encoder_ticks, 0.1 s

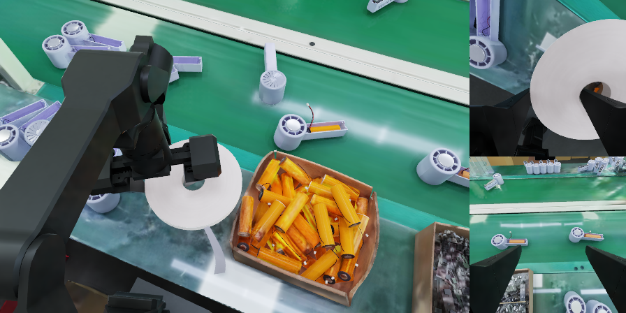R joints 0 70 73 -44 -1 1, 353 -311 279, 75 0 -66, -1 -100 -2, 86. L joints 18 79 63 -75 1 -14, 206 373 127, -1 -2 -100, 52 -85 1, 59. Camera 58 190 614, 43 18 -88, 38 -92 0
2046,2849,2883,1542,2042,2060,86,2251,2946,2763,1196,2055,1889,59

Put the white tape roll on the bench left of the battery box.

2046,2849,2883,1542,2042,2060,86,2338,2912,2727,1197,2054,1896,18
